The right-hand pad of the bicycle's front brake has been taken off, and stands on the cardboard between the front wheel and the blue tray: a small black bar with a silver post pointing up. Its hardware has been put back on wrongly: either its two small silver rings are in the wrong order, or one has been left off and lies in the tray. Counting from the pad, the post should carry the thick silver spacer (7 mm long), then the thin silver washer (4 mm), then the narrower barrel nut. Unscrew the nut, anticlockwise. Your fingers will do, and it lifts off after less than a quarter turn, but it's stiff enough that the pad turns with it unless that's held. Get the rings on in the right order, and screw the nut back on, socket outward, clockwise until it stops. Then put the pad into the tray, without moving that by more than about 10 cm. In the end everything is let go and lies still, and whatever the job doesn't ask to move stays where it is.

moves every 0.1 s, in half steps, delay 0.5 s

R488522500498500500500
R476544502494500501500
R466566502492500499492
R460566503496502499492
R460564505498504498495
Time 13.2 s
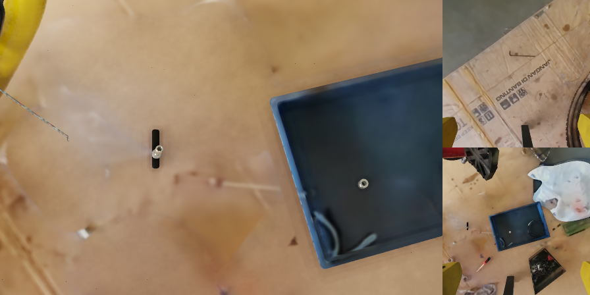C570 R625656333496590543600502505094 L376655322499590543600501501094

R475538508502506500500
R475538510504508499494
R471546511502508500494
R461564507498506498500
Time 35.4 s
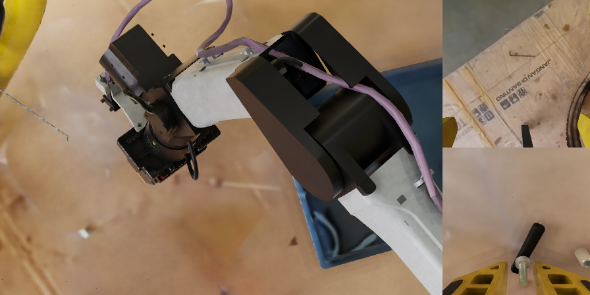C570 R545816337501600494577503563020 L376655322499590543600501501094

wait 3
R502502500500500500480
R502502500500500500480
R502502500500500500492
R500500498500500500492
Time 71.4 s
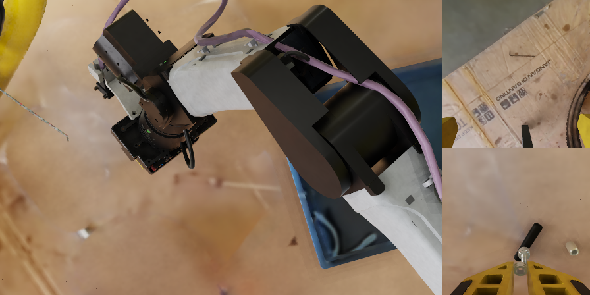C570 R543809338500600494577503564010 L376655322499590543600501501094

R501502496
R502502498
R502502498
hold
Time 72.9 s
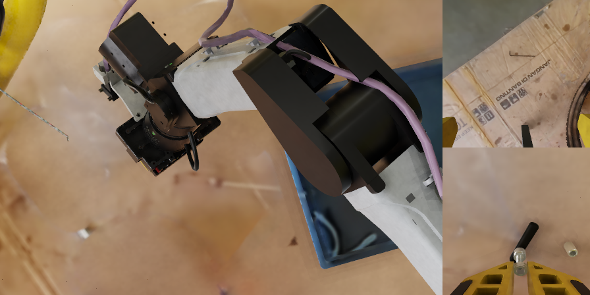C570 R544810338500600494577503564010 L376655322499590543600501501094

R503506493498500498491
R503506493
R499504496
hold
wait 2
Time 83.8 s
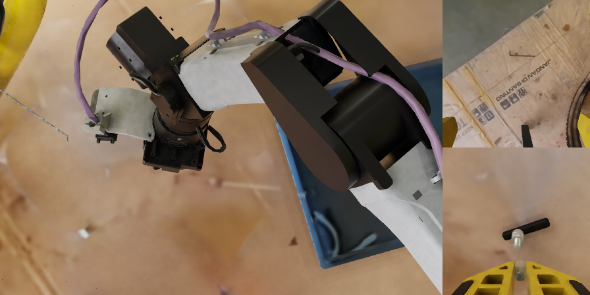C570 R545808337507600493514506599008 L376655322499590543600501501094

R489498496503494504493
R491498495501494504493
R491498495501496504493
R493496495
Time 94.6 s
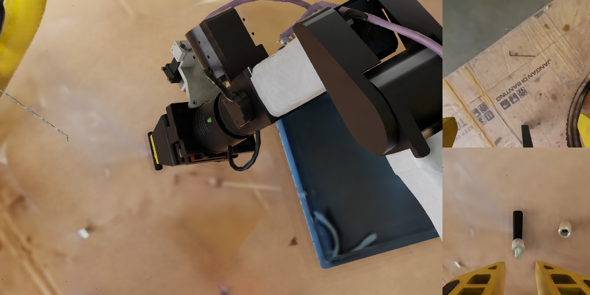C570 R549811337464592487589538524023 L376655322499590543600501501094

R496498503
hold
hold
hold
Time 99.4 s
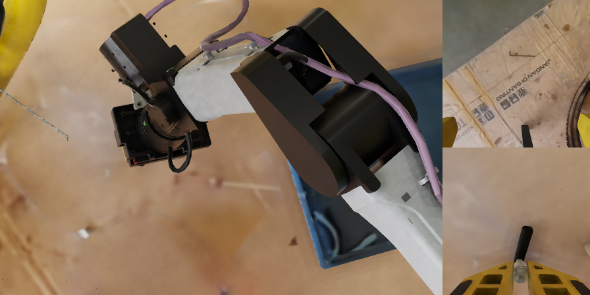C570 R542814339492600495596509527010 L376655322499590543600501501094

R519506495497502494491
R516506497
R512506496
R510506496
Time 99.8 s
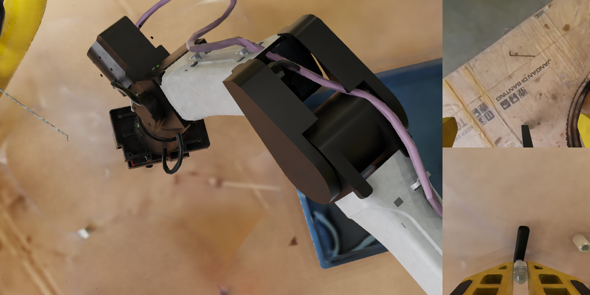C570 R544814338501600495597500526010 L376655322499590543600501501094

R508504497
R508504497
R508504497
hold
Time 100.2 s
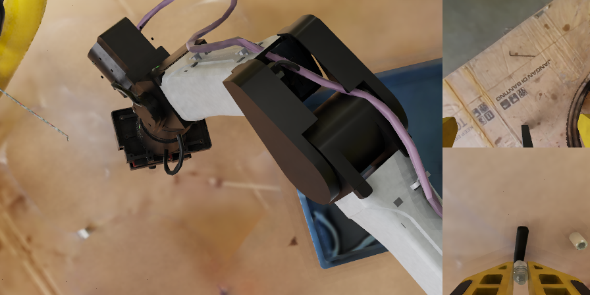C570 R545814338502600495597499525010 L376655322499590543600501501094

R499498504
R499498504
R499498504
R498498502
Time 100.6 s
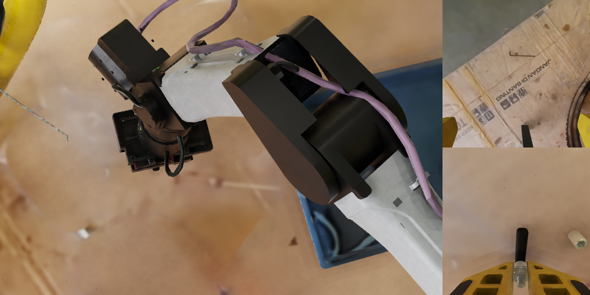C570 R546815337504600494597498525010 L376655322499590543600501501094

R498498502
R498498502
R498498502
R498498502
R498498502
R498498502
R498498502
R498498500
R500498500
R500500500500500500515
R500498500500500500515
R500498500500500500513
hold
R494498499
R492498499
R492498499
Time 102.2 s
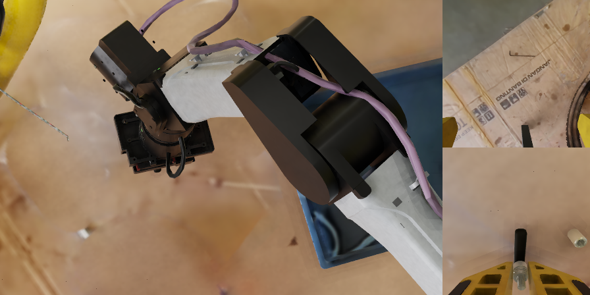C570 R546815337504600494597498525017 L376655322499590543600501501094

R494498501
R496498503
R496498503
R496498503
R496498503
R496498503
R496498503
R496498503
R496498503
R496498503
R496498503
R496498503
R496498503
R496498503
R496498503
R496498503
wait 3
R492472512
R483444521
R488438524500496502500
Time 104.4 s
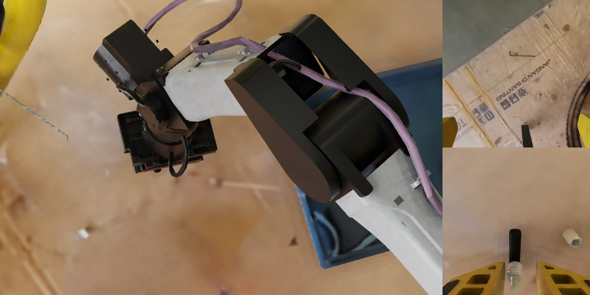C570 R547815337504600494597498525024 L376655322499590543600501501094

R491436530503492504500
R503452530503480506500
R520472521499470504500
R534490521498460502500
R538492530499456504500
R532490535499452508496
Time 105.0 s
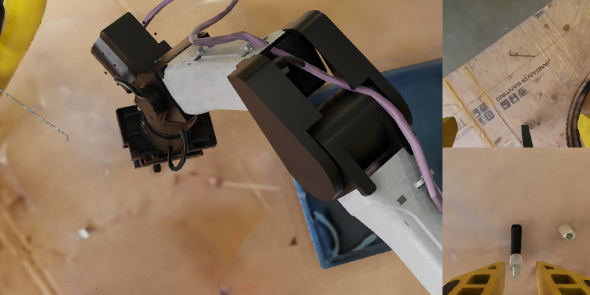C570 R546811338504600493597498525024 L376655322499590543600501501094

R525488538500452510500
R521496527502458510500
R517502517502464510500
R510504509501474508500
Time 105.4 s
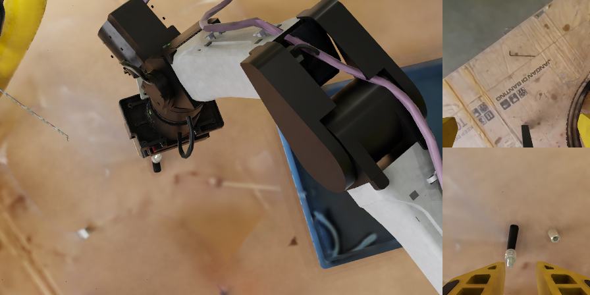C570 R547807341504600494592499538024 L376655322499590543600501501094

R503506506499484508500
R501510504499492508500
R504514499499496506500
R508520497499498506500
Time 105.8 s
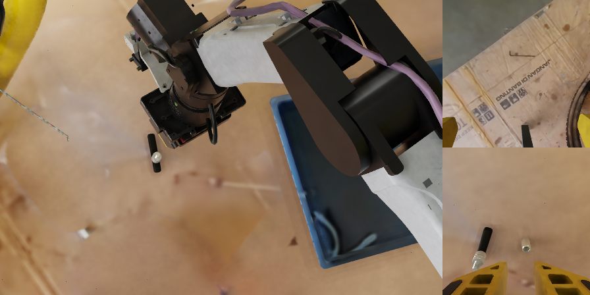C570 R552808345504600494584500554021 L376655322499590543600501501094

R511524492
R514530487
R517530483494500501500
R519530481492500501500
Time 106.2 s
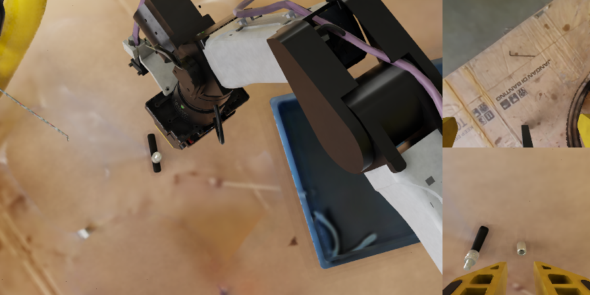C570 R553809346503600495578501563021 L376655322499590543600501501094

R517526481492500501500
R514520486494502501500
R512518488494502501500
R512518488494502503500
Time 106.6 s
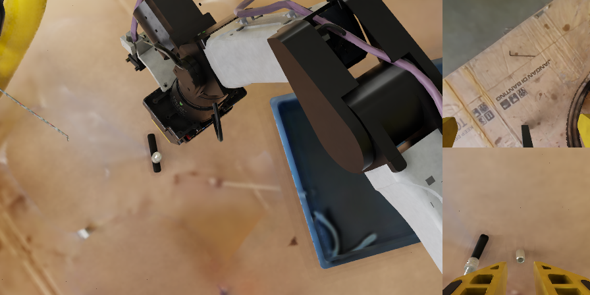C570 R552809348501600498577501564021 L376655322499590543600501501094

R512516488
R509510492
R503504495
R501502494
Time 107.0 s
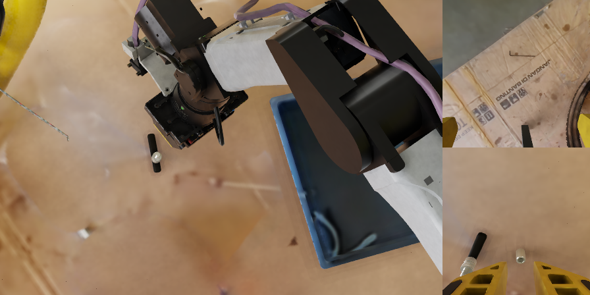C570 R552811347501600497577501564021 L376655322499590543600501501094

R501502492
R503502493
R501502496
hold
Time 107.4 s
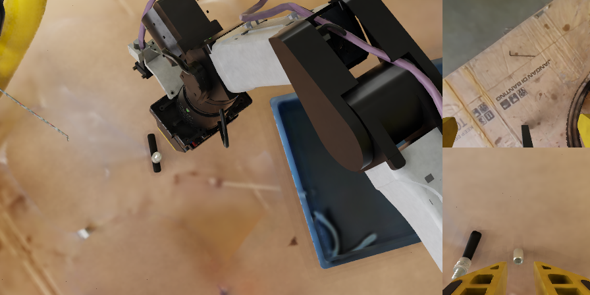C570 R554812346500600495578503563021 L376655322499590543600501501094

hold
R500508498
R500514498
R500514500
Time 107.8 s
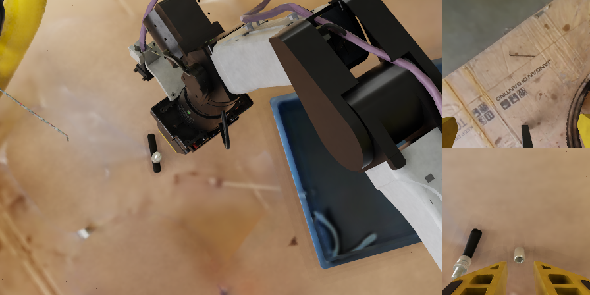C570 R554813345500600495578504563021 L376655322499590543600501501094

R497512505
R492510512
R490508514
R492506513
R494506511
R492502512
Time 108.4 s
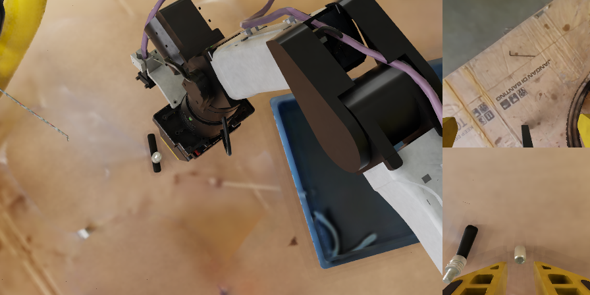C570 R555815343501600493578504563020 L376655322499590543600501501094

R490498512
R492496512
R492496512
R492496512
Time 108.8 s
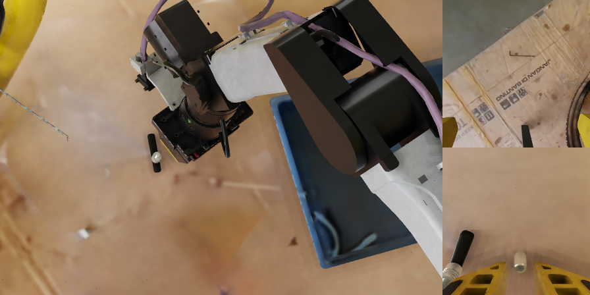C570 R555817343501600493578504563020 L376655322499590543600501501094

R492496512
R494496511
R497498507
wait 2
R502500500500500498480
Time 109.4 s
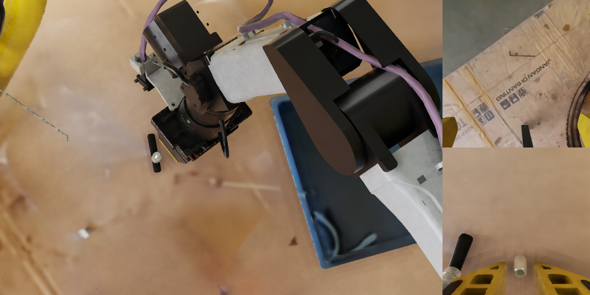C570 R555818344500600494578504563020 L376655322499590543600501501094

R502500500500500498480
R502500500500500498493
R504500497500500498493
R503500495498500498493
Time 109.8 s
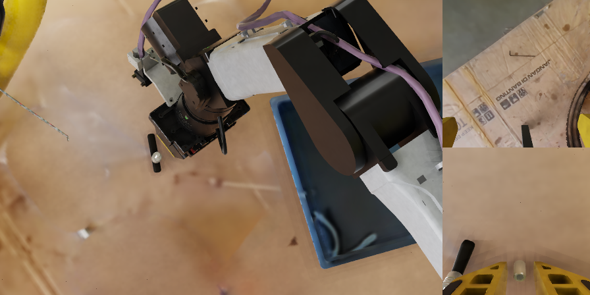C570 R554817345500600495578504563020 L376655322499590543600501501094

R495478509500492498493
R488458522500486498493
R486440523500474500493
R484426525502466502493
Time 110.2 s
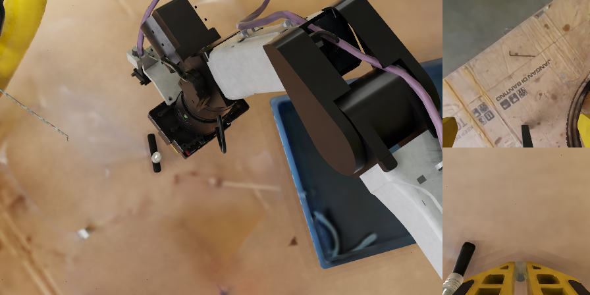C570 R554817346500600495578504563007 L376655322499590543600501501094

R482414525505458503493
R480408526505454505493
R472420517507450505493
R468434505505448503493
R462454490505446503493
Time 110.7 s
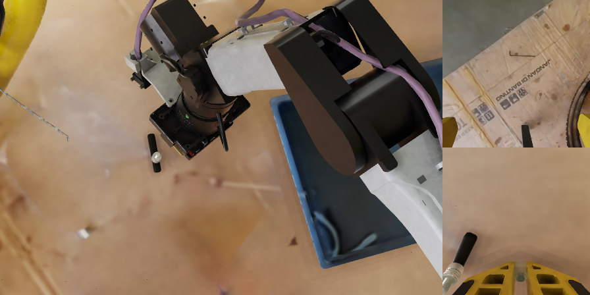C570 R554816344502600492573504568007 L376655322499590543600501501094

R452464478505444503493
R447468472505444503493
R444468481505448505493
R451464500507460507493
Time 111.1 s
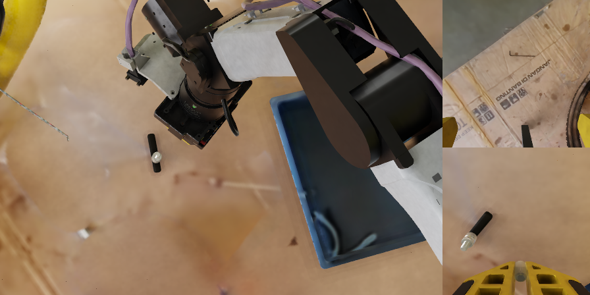C570 R553807346503600492558505581007 L376655322499590543600501501094

R465472508507468507493
R473480511507472507493
R477484510507474507493
R479488508507478507493
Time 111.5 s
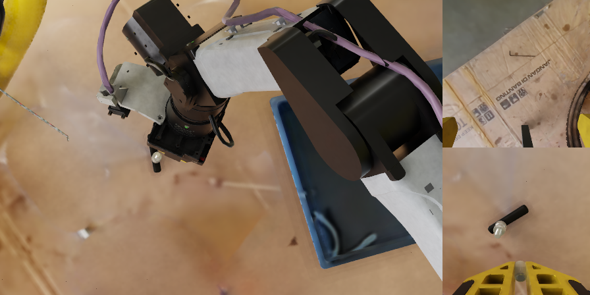C570 R548806339506599491535506594007 L376655322499590543600501501094

R484492503507482505493
R488496502505484505493
R492498499505486503493
R492500499505488503493
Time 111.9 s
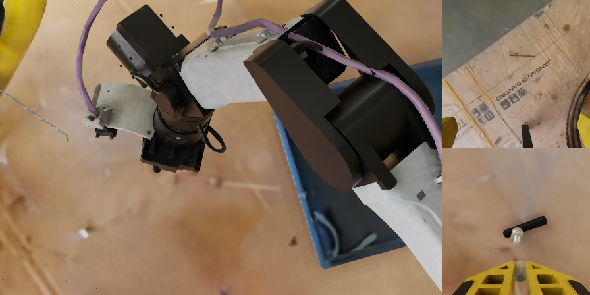C570 R545806337506599492520507598008 L376655322499590543600501501094

R493500497505490503493
R493498497502492502493
R493498497
R494496499
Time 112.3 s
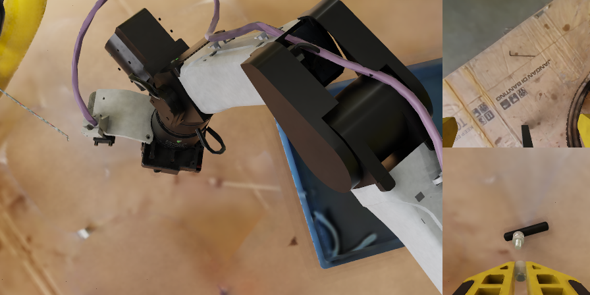C570 R544807337505600494512506599008 L376655322499590543600501501094

R494496499
R494496499
R494496499
R496496501
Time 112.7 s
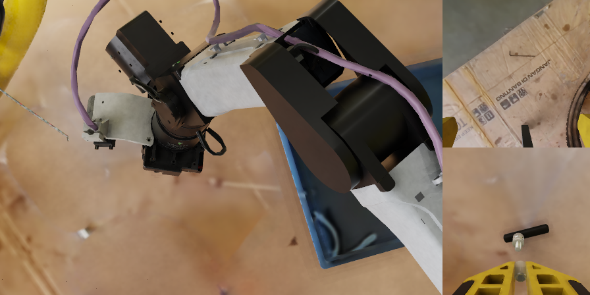C570 R544807336505600494509505599008 L376655322499590543600501501094

R498496500
R498496502
R498496502
R497494505
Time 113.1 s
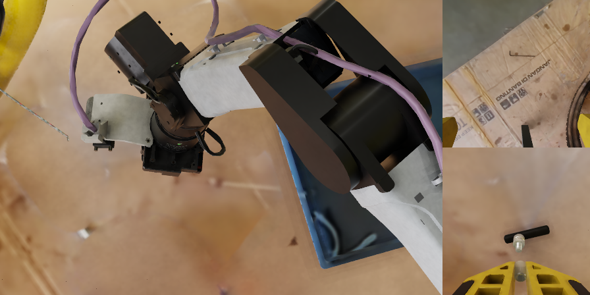C570 R544807336505600495507505600008 L376655322499590543600501501094

R497494505
R497494505
R497494505
R497494505
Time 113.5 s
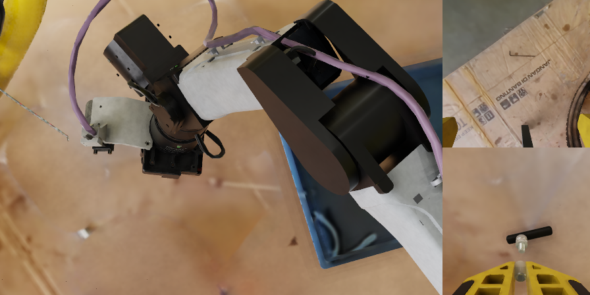C570 R544807336505600495506505600008 L376655322499590543600501501094

R497494505
R497496505
R497496505
R497496505
R496496503
R497496505
R497496505
R498496502
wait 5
R502508498
R500514498
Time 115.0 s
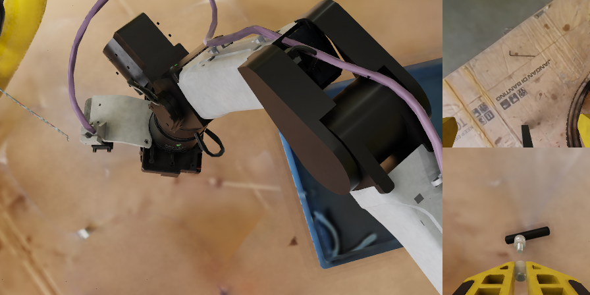C570 R543807336504600495506504600008 L376655322499590543600501501094

R500520498
R500522498
R503522495
R508526488
R512526486
R512526486
R511526484
R512526486
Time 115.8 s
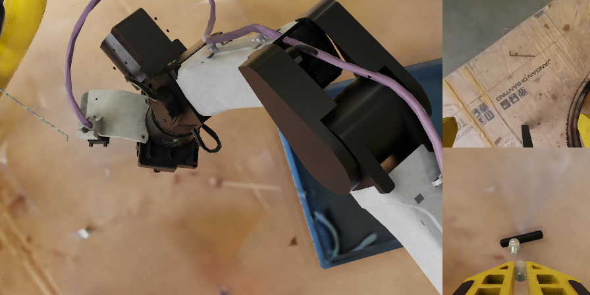C570 R542806338503600497506503600008 L376655322499590543600501501094

R512522486
R507512491
hold
R496496503
R496496503
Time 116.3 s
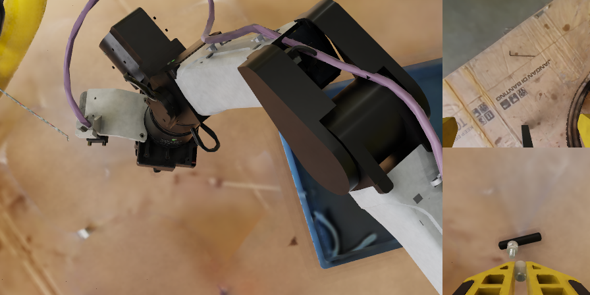C570 R542807338503600496506503600008 L376655322499590543600501501094

R496496503
R496498503
R496498503
R496496503
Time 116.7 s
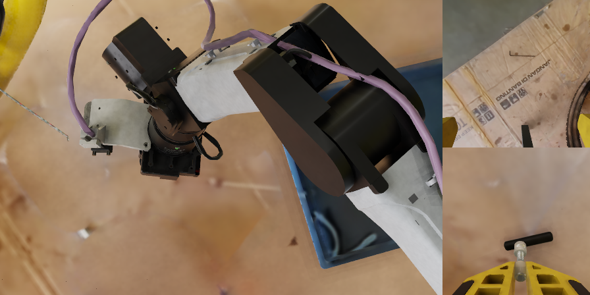C570 R543810336505600495506505600008 L376655322499590543600501501094

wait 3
R500502500
R500508500
R500512498
R500518498
R512528486498502498493
R520534474495502495493
R527534469493502493493
R526528471493500495493
R524524474493500495493
R525526469493500495493
R529530467491500493493
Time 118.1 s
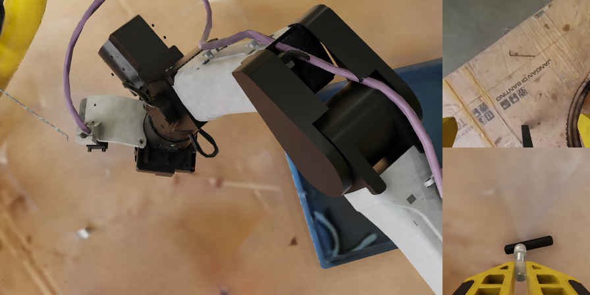C570 R542810337504600496506504600008 L376655322499590543600501501094

R532532462491500493493
R534536458490500491493
R535536458488500492493
R535536458488500492493
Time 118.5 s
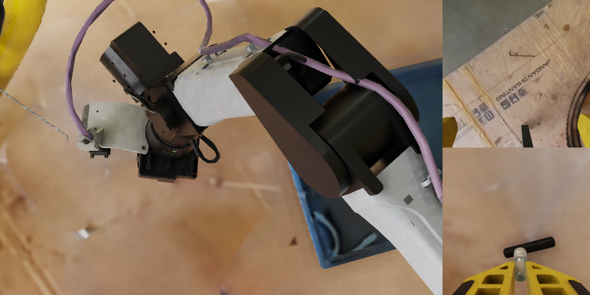C570 R543812336505600495507504600008 L376655322499590543600501501094

R535536458488500492493
R535536458488500492493
R535536458488500492493
R535536458488500492493
R535536458488500492493
R535536458488500492493
R535536458488500492493
R535536458490516491493
R535536458490532491493
R535536458490546491493
R535536458490554491493
R535536458490558491493
R535536458490560491493
R535536458490562491493
R535536458490562491493
R535534458490562491493
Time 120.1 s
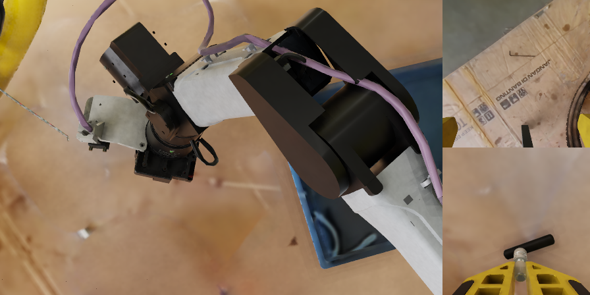C570 R544812336504600495520504598008 L376655322499590543600501501094

R535536458490562491493
R535536458490562491493
R535536458490562489493
R535536458490562489493
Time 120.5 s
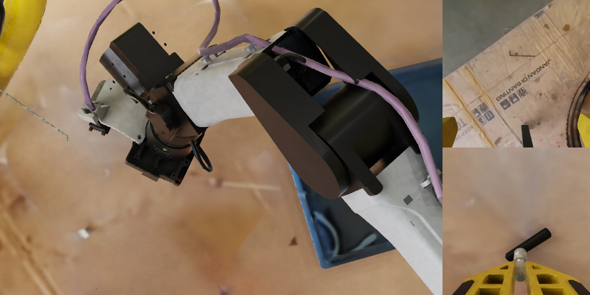C570 R544812336503600495545503589008 L376655322499590543600501501094

R535536458490562491493
R535536458490562491493
R535536458490562491493
R535536458490564491493
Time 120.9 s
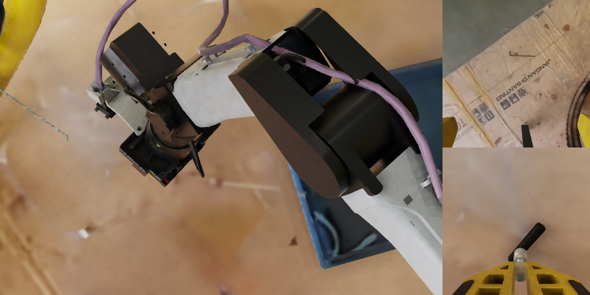C570 R545812336502600495568503573008 L376655322499590543600501501094

R535536458490564491493
R535536458490564489493
R535536458490562489493
R535536458490562489493
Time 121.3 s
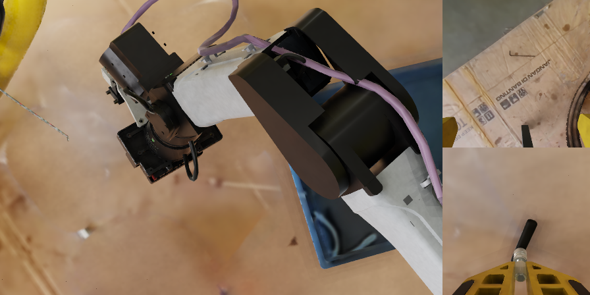C570 R545812336500600495586502551008 L376655322499590543600501501094

R535536458490562489493
R538536459490548491493
R538536459490532491493
R538536459490518491493
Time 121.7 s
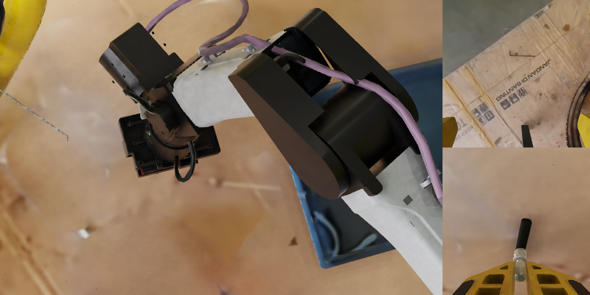C570 R546812336499600495597502525008 L376655322499590543600501501094

R538536459490510491493
R538536459488508492493
R537536457488506492493
R535536458488504492493
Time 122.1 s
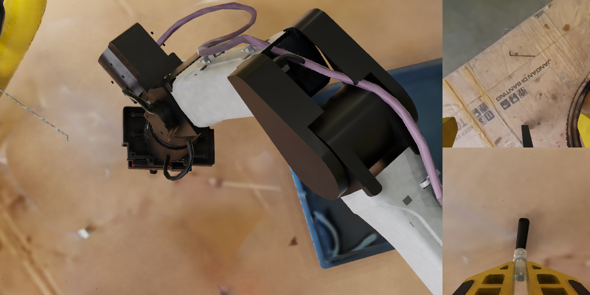C570 R546812335498600496600502501008 L376655322499590543600501501094

R537536457488504492493
R541538455488514492493
R544542450488522490493
R546544448488528488493
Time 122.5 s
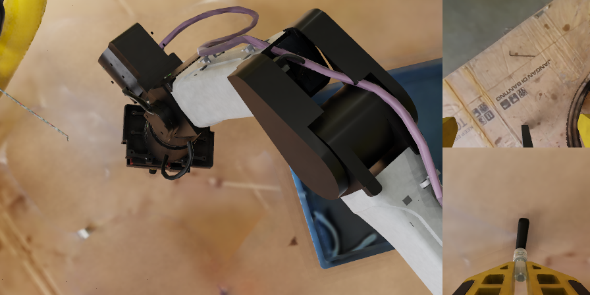C570 R546812335498600496600502497008 L376655322499590543600501501094

R546544448488536488493
R546544448488542488493
R546544448488548488493
R546544450488550488493
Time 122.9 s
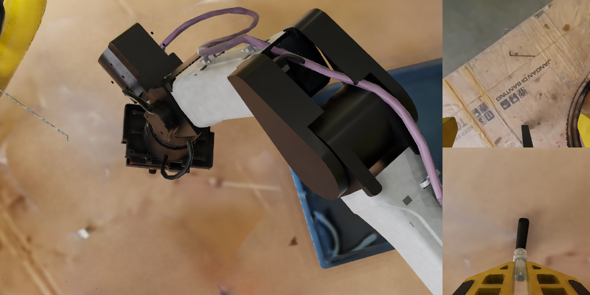C570 R546812335498600496600502494008 L376655322499590543600501501094

R546544450488538490493
R546544450488526490493
R546544450488516490493
R546544450488510490493
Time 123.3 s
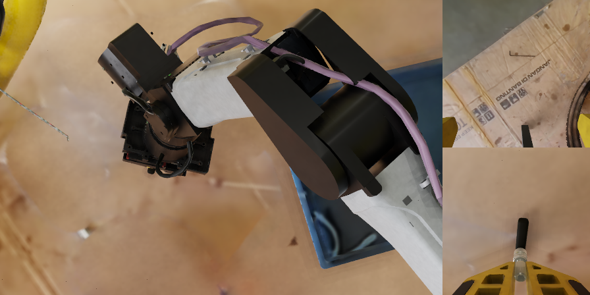C570 R546812335497600496598502482008 L376655322499590543600501501094

R546544450488508490493
R546544450486506490493
R546542450486504490493
R546542450486504490493
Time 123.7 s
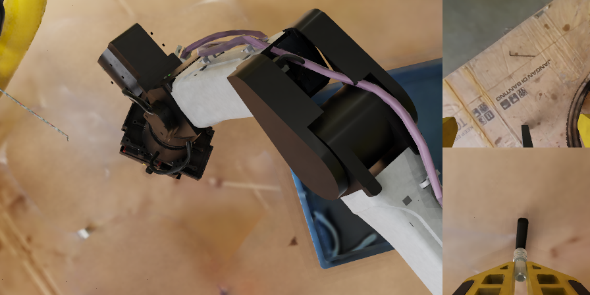C570 R547812334497600497594502465008 L376655322499590543600501501094

R523520478493504495493
R501496506500504502493
R492466513
R483434519
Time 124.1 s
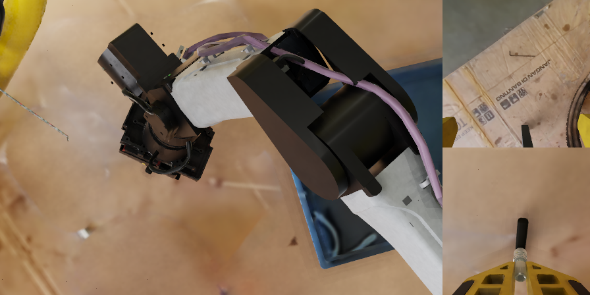C570 R547812334497600497593502463008 L376655322499590543600501501094

R489406518
R493384519
R525398518
R558426517
R566458507
R579480513
R578484519
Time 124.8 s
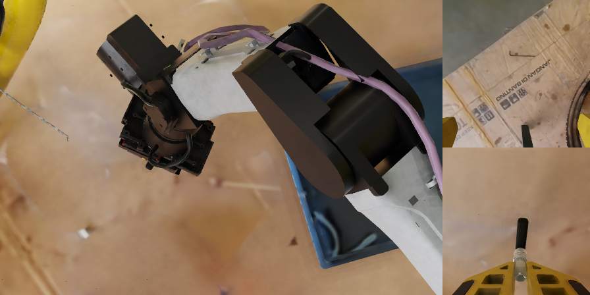C570 R546805335497600496592501462008 L376655322499590543600501501094

R579480525505496503493
R552478530507496505493
R550478534509496507493
R558480533509494507493
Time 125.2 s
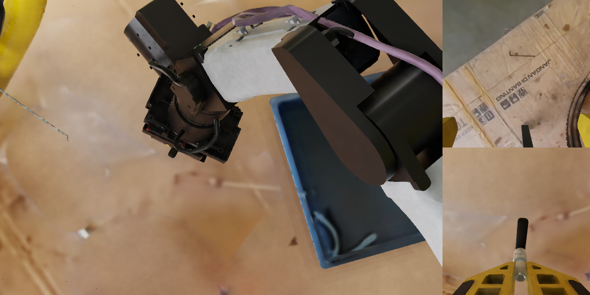C570 R552795335497600495592501460008 L376655322499590543600501501094

R576480528507496505493
R557482527507496503493
R560484529507496503493
R562482528509494503493
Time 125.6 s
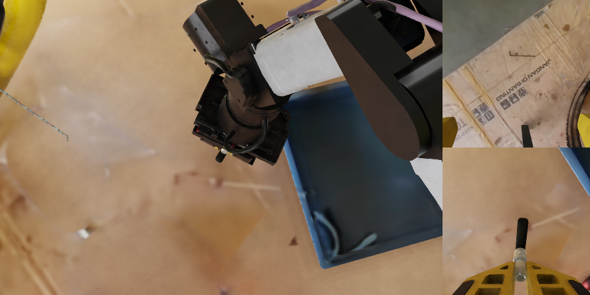C570 R565795335498600493591499459008 L376655322499590543600501501094

R577482526509494503493
R563482524507496503493
R565484528507496503493
R567484527509494503493
